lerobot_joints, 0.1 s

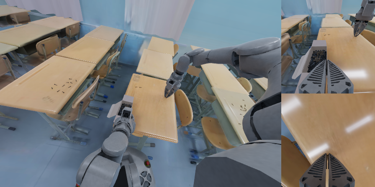R joints 49 -55 -137 -62 4 32 52, 522 -448 17, 1 0 -100, 81 58 0, 5. L joints 82 1 44 -138 16 58 10, 379 -104 55, 73 -34 -60, -43 -90 0, 2. Base. Head -18 48. Camera 53 8 613, 63 -29 -72, -26 -95 17
{"right_j1.pos": 49.3, "right_j2.pos": -55.1, "right_j3.pos": -137.0, "right_j4.pos": -62.5, "right_j5.pos": 3.8, "right_j6.pos": 31.7, "right_j7.pos": 52.2, "right_grip.pos": 4, "left_j1.pos": 81.8, "left_j2.pos": 1.0, "left_j3.pos": 44.1, "left_j4.pos": -138.4, "left_j5.pos": 16.3, "left_j6.pos": 58.5, "left_j7.pos": 10.0, "left_grip.pos": 2, "forward.pos": 0.0, "left.pos": 0.0, "turn_left.pos": 0.0, "pan.pos": -17.8, "tilt.pos": 47.9}

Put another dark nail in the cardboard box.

{"right_j1.pos": 50.7, "right_j2.pos": -55.9, "right_j3.pos": -137.0, "right_j4.pos": -63.7, "right_j5.pos": 3.8, "right_j6.pos": 31.6, "right_j7.pos": 53.4, "right_grip.pos": 0, "left_j1.pos": 81.8, "left_j2.pos": 1.0, "left_j3.pos": 44.1, "left_j4.pos": -138.4, "left_j5.pos": 16.3, "left_j6.pos": 58.5, "left_j7.pos": 10.0, "left_grip.pos": 0, "forward.pos": 0.0, "left.pos": 0.0, "turn_left.pos": 0.0, "pan.pos": -17.8, "tilt.pos": 47.8}
